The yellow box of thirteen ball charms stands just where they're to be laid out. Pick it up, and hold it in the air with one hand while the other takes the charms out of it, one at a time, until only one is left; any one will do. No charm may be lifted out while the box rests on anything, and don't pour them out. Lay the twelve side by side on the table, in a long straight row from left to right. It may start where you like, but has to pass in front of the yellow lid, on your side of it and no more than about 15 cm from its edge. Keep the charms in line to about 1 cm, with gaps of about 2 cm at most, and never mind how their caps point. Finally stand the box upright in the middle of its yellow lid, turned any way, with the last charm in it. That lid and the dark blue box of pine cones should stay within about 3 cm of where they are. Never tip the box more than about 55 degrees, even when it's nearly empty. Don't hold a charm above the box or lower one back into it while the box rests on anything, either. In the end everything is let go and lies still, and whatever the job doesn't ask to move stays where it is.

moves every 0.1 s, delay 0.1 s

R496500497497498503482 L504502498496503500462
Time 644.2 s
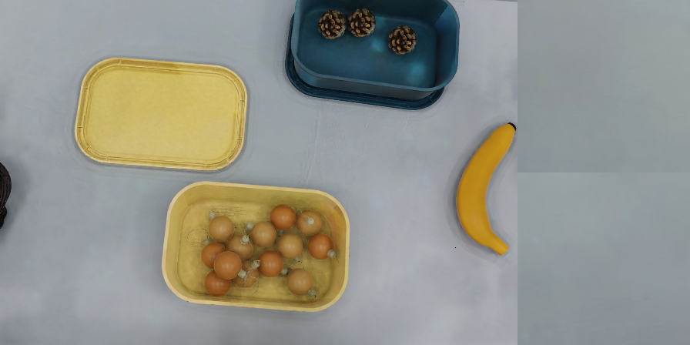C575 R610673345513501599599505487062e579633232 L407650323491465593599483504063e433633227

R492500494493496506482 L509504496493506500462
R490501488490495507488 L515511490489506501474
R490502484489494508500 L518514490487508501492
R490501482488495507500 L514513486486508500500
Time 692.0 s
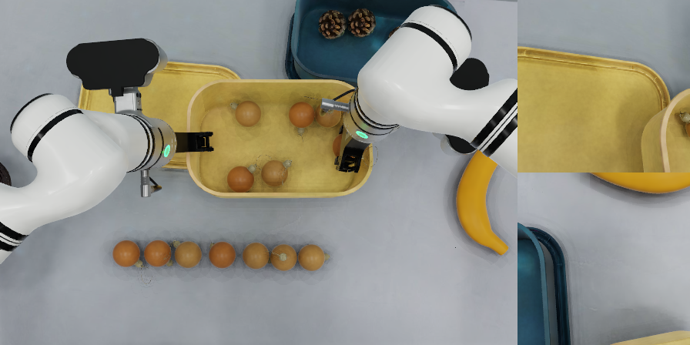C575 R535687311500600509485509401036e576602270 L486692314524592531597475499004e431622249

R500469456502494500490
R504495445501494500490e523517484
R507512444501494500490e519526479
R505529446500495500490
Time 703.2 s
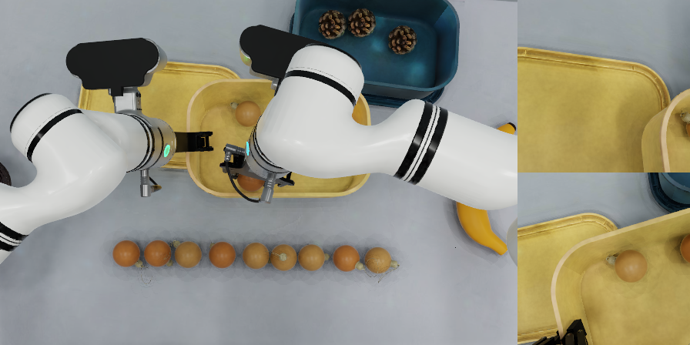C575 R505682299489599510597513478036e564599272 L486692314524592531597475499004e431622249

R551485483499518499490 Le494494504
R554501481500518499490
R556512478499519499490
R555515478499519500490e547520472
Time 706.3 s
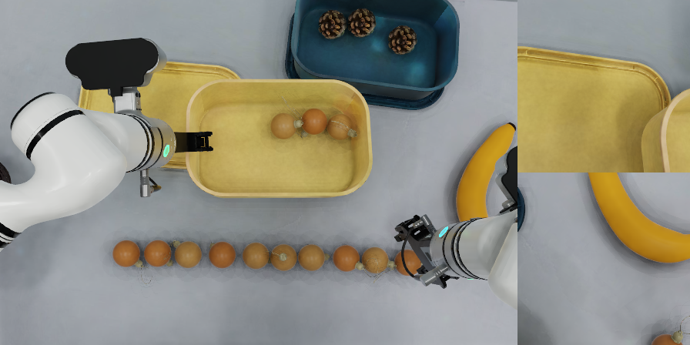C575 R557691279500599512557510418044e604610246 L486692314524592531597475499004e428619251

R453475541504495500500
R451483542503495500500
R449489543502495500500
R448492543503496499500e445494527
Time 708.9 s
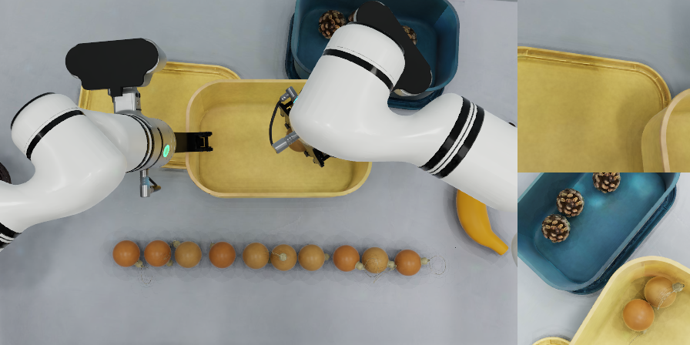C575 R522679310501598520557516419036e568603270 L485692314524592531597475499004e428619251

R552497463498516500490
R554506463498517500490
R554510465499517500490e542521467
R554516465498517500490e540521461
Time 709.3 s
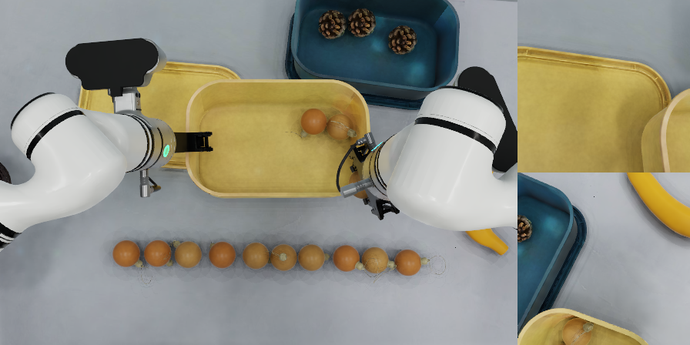C575 R542678295505598517535515408036e585608262 L485692314524592531597475499004e428619251

R553519464498518500490
R551526466499518500490
R549532468499517500490
R538538475498514500490
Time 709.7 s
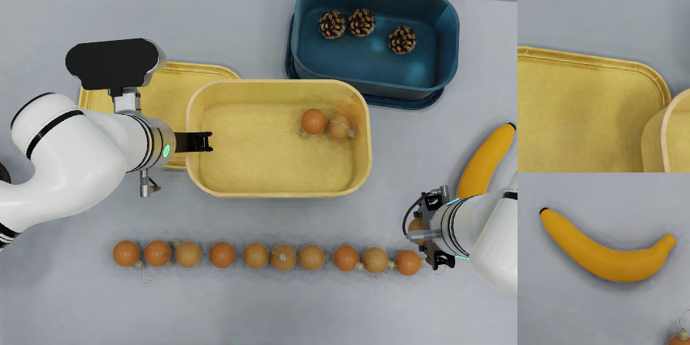C575 R562686282508599515512514402036e599615246 L485692314524592531597475499004e428619251

R529542483498510499490
R516539492499505499490
R506535497
R500525500
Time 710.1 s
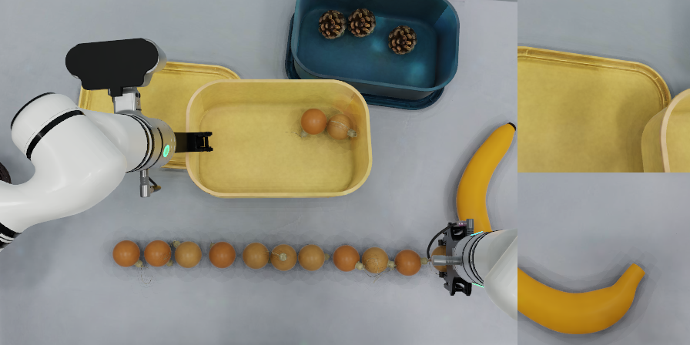C575 R572702277511599513501513401036e604619234 L485692314524592531597475499004e428619251

R500518500
R499510500500501501514e495506494
R499505499500501500509e497505495
R500502498500501500506
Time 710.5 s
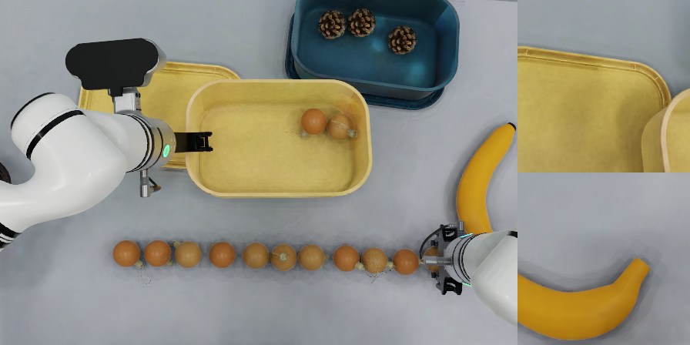C575 R572708278510599513500513401041e602621232 L485692314524592531597475499004e428619251

hold
hold
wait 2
R500488498
R500475497
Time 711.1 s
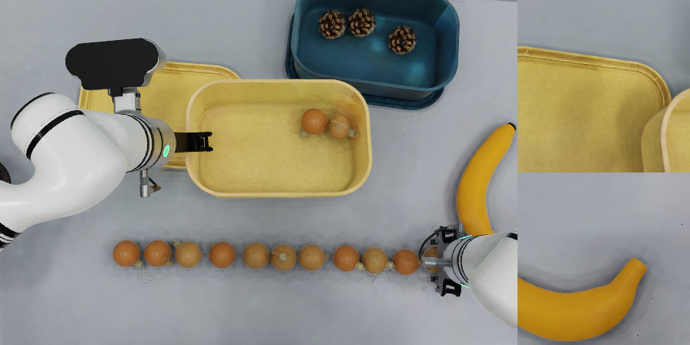C575 R571708277510599513500513401045e602621232 L485692314524592531597475499004e428619251

R494461505500498500500
R486451514500497501500
R474456529500495502500
R467465538500493501500
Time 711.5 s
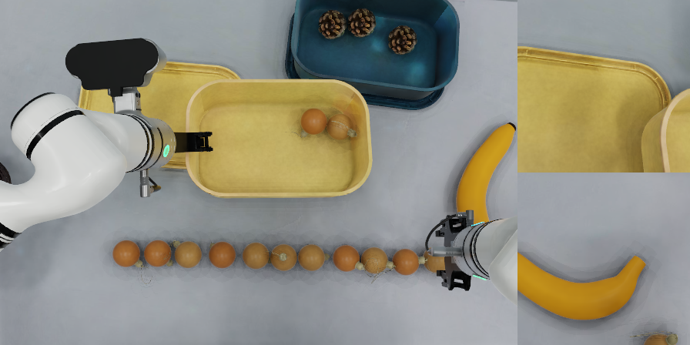C575 R568692279509599511501511401045e601618239 L485692314524592531597475499004e428619251

R460473544500493502500
R457479546500493503500e462489543
R456484547500494503500e459487538
R456488545499494502500
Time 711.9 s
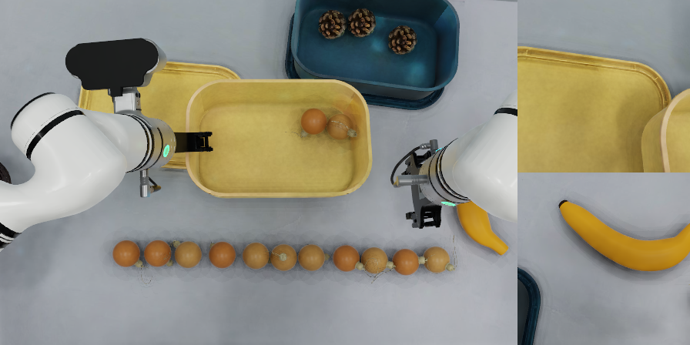C575 R554683297505599511510511401045e590613257 L485692314524592531597475499004e428619251

R456494546500493502500
R457500546500494503500
R468517535500496502500
R479531525500498501500
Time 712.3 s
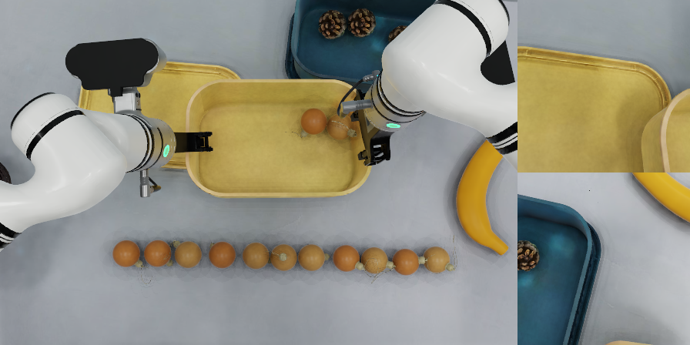C575 R538682315501599511518511402045e574606268 L485692314524592531597475499004e428619251

R490535512
R495531505
R498523501
R499517500
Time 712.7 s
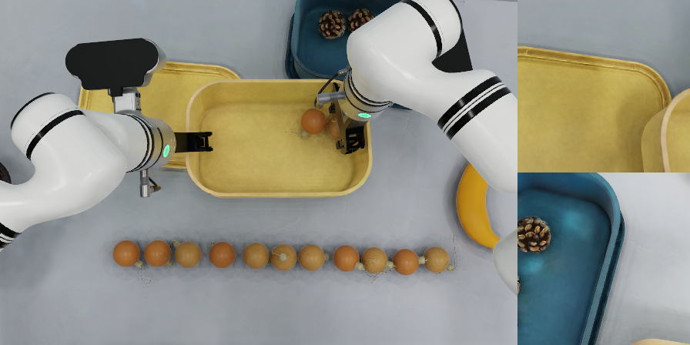C575 R535695321500599511519510402045e565607269 L485692314524592531597475499004e428619251

R499509501500499500471
R499504500500499500471
R499501501500500500480
R499500500500500500480
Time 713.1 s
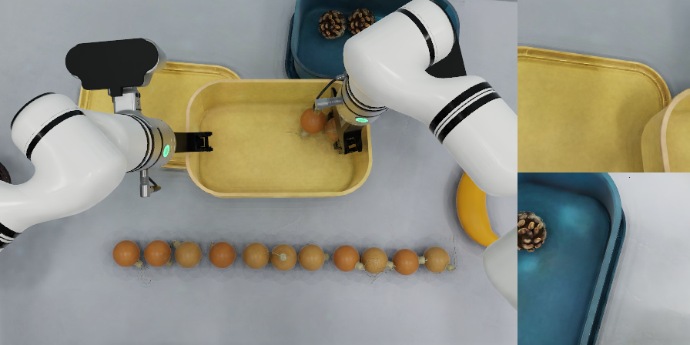C575 R535699321500599511520510403036e563607268 L485692314524592531597475499004e428619251

R499500499500500500480
hold
hold
hold
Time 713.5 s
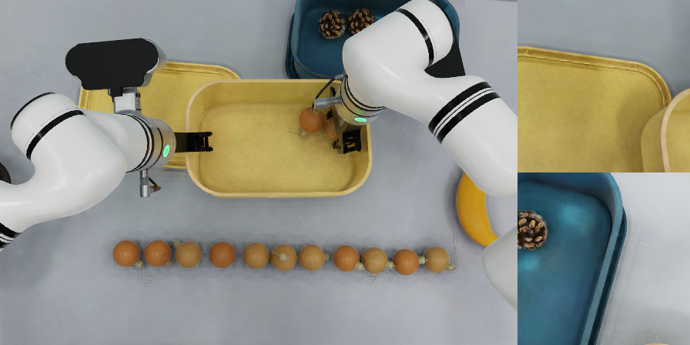C575 R535698321500599511520511403036e564607269 L485692314524592531597475499004e428619251

hold
R499486498
R498472497
R503455492
R509445486501502501490
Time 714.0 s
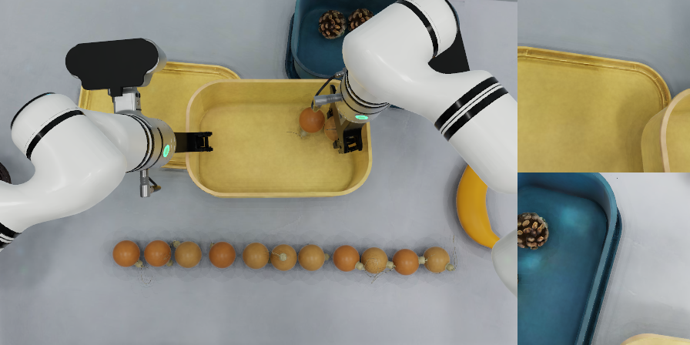C575 R534691319500599510520510402036e567607269 L485692314524592531597475499004e428619251

R527460473501504501490
R542479463501505500490
R552500456500506500490
R551509457500506500490
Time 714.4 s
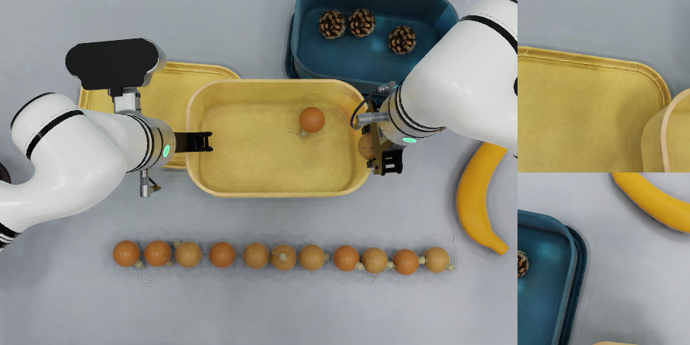C575 R544678307499599511514511402036e583608263 L485692314524592531597475499004e428619251

R553516456500506500490e543524451
R552518457500506501490e540521444
R550525456499507501490
R549528459500507500490
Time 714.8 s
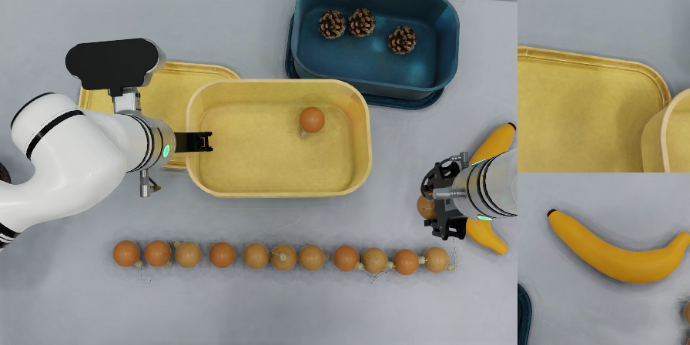C575 R564684289499599512507512401036e599616244 L485692314524592531597475499004e428619251

R542535466500506500490
R535540472499505500490
R521539484499504500490
R511537494
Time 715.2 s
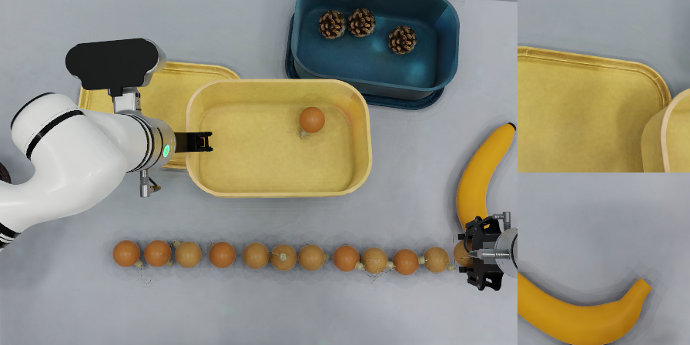C575 R578698277500599512501512401036e607620224 L485692314524592531597475499004e428619251

R501527501
R500519501
R499510501500500500514
R500504500500500500509
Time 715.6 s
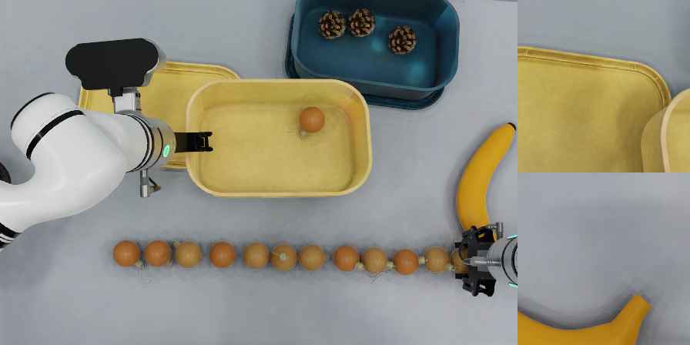C575 R580708277500599512499512401037e605622221 L485692314524592531597475499004e428619251

R500501501500500500506
hold
hold
hold
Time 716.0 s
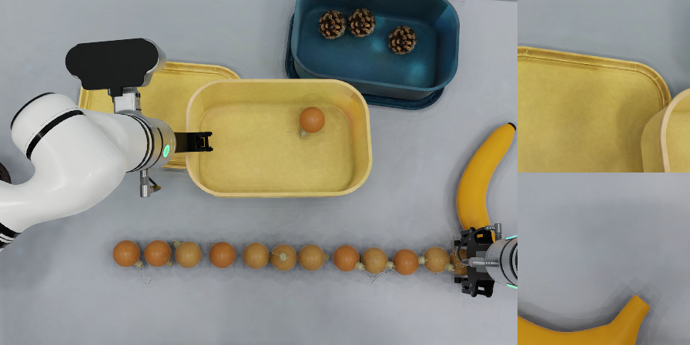C575 R580709277500599512499512401045e605622221 L485692314524592531597475499004e428619251

hold
R500488500 L494500502
R500477499 L488500505
R504461502 L478501509499501500497
R507451503 L472501511
R510451508 L463500515500501500497
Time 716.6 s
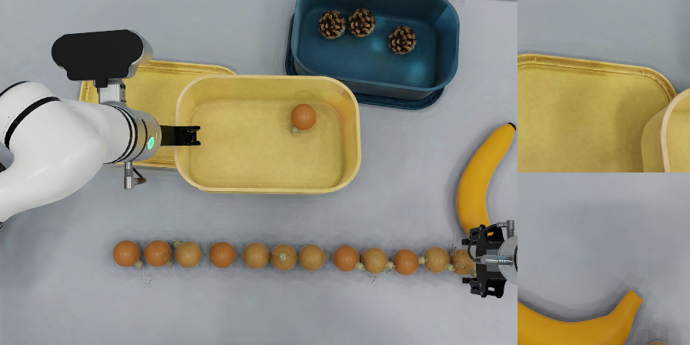C575 R580697276499599511498511401045e608619223 L480692316525592530597475497004e425618251

R511457511 L459500517
R511465512 L455500518500501500497
R511471512 L456500518499502500497
R509479509 L456501518499501500497
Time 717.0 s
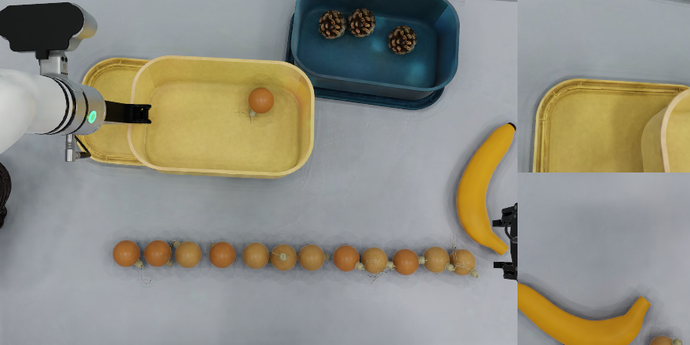C575 R584681280499599511499511401045e612612228 L464692323526592529596474493004e419614252

R507484507 L458500519500502500497
R504492503 L464503517
R502497502 L468506515
L481512510
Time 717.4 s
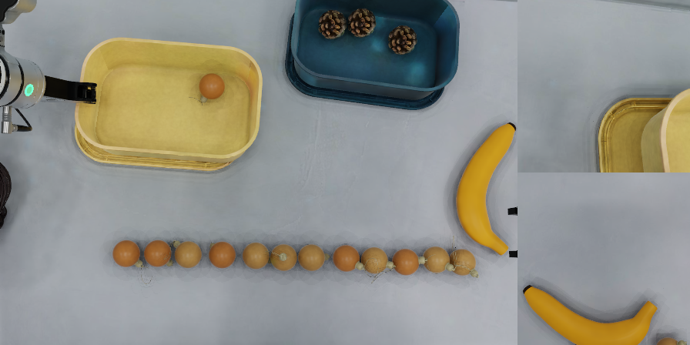C575 R586676282500599512499512401045e614609231 L448694330527592528596475491004e418609255

L490516506
L500515502
L503511500
L503505500
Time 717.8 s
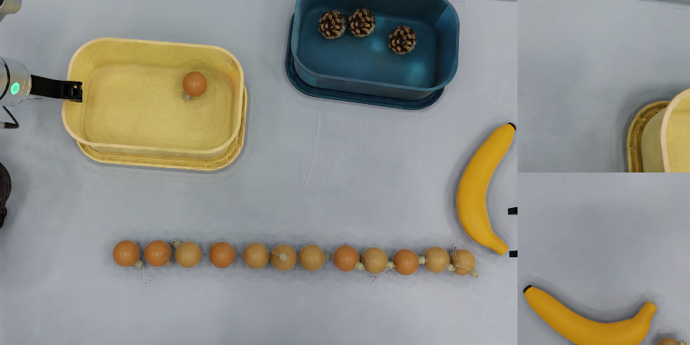C575 R586676282500599512499512401045e614609231 L443699333527592528596475492004e421608258

L502502500
hold
hold
hold
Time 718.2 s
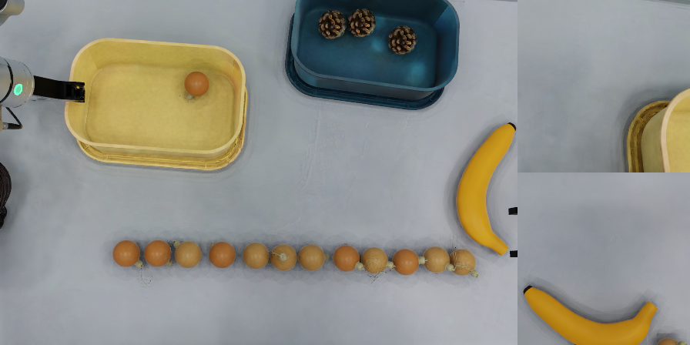C575 R586676282500599512499512401045e614609231 L443700333527592529596475492004e422608258

hold
L501500499500501500533
L500500499500501500533
L499500499500500500525
L499499499500500500507
L496492497
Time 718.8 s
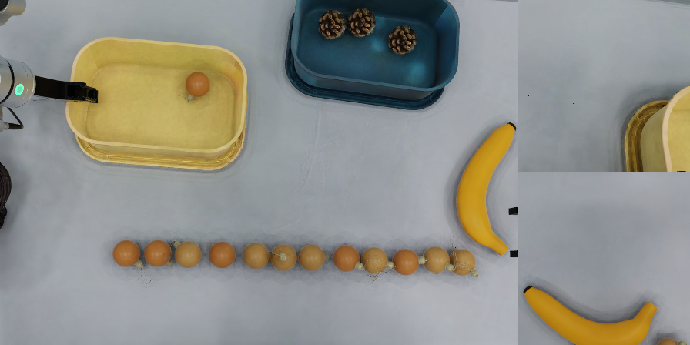C575 R586676282500599512499512401045e614609231 L444700333527592529596474491035e422608258

L494485495
L489473491
L486466487
L482462480
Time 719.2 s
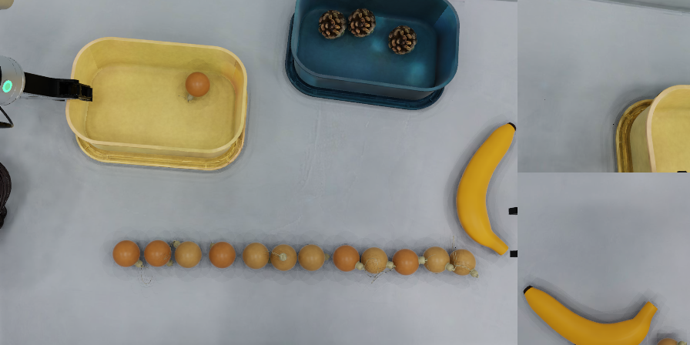C575 R586676282500599512499512401045e614609231 L443691330528592528596473491035e415607254

L483460474
L486470474
L489480478
L494492486
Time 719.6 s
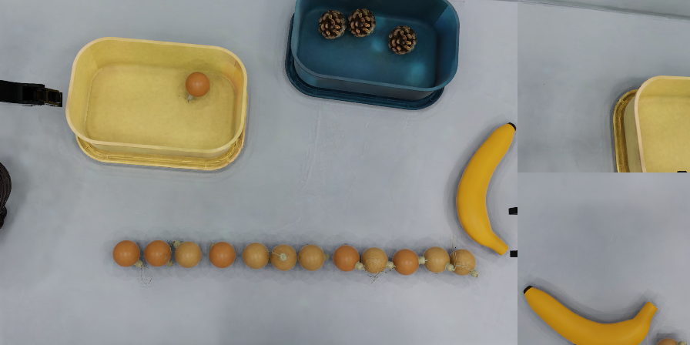C575 R586676282500599512499512401045e614609231 L438677321528592529596474491035e404604247

L496498496
hold
hold
hold
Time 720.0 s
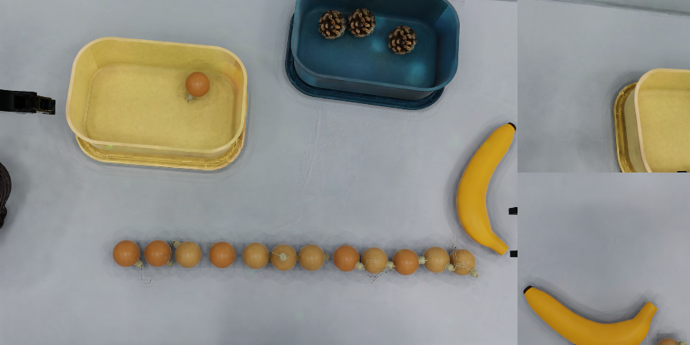C575 R586676282500599512499512401045e614609231 L437676319527592528596474491035e402604244

hold
hold
hold
hold
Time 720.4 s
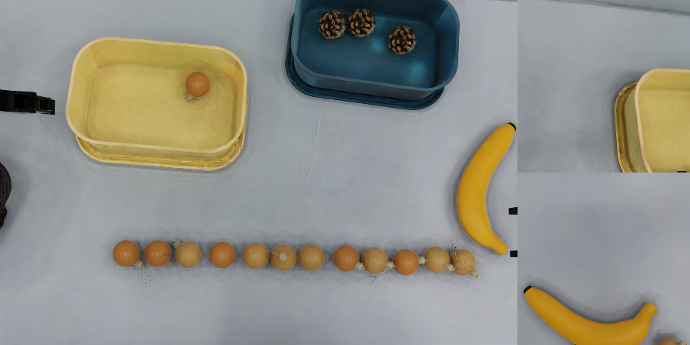C575 R586676282500599512499512401045e614609231 L437676319527592528596474491035e402604244

hold
hold
hold
hold
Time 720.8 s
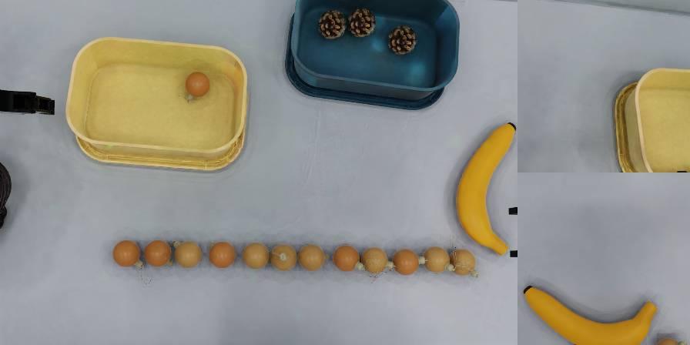C575 R586676282500599512499512401045e614609231 L437676319527592528596474491035e402604244

hold
hold
hold
hold
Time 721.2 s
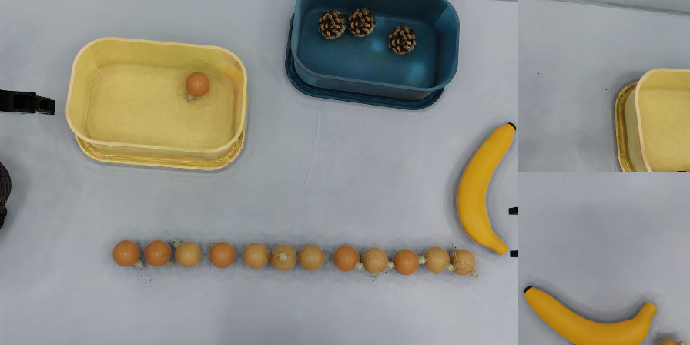C575 R586676282500599512499512401045e614609231 L437676319527592528596474491035e402604244

done
